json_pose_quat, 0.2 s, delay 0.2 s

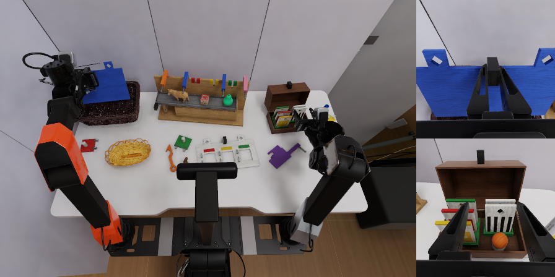R 435 -397 123, 98 12 -13, 12 -99 -2, 63. L 504 433 277, 93 12 -35, 13 -99 0, 14. Camera -113 -1 855, 50 -1 -87, -1 -100 0
{"right": {"position": [0.435, -0.397, 0.123], "rotation": [0.047, -0.752, -0.037, -0.656], "gripper": 0.063}, "left": {"position": [0.504, 0.433, 0.277], "rotation": [0.037, -0.819, -0.054, -0.570], "gripper": 0.014}}

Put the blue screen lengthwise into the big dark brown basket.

{"right": {"gripper": 0.062}, "left": {"position": [0.522, 0.443, 0.247], "rotation": [0.034, -0.823, -0.055, -0.564], "gripper": 0.000}}
